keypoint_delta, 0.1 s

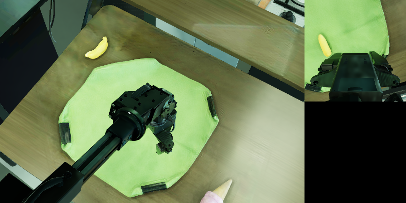R 4 686 249, -1 100 -1, 55 -1 -84, 51. Camera 756, 0 91 42, 100 0 0

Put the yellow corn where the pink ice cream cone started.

R479499527499499495503500509
